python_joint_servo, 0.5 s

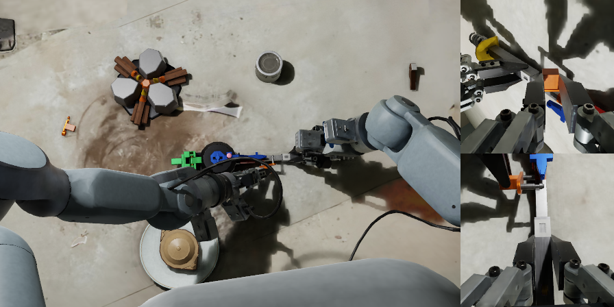R joints -54 53 -12 71 -9 -3 -50, 335 -153 18, 4 53 -85, 100 -10 -1, 15. L joints 10 -71 105 -75 39 17 -9, 307 -88 31, 23 -69 -68, 6 71 -70, 14. Camera 117 19 1204, 20 -3 -98, -14 -99 0
right.servo_j([-0.936, 0.926, -0.211, 1.246, -0.157, -0.044, -0.873])
right.gripper.move(0.015)
left.servo_j([0.171, -1.240, 1.827, -1.317, 0.685, 0.302, -0.164])
left.gripper.move(0.014)

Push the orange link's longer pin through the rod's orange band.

right.gripper.move(0.000)
left.servo_j([0.164, -1.248, 1.819, -1.290, 0.677, 0.276, -0.171])
left.gripper.move(0.000)
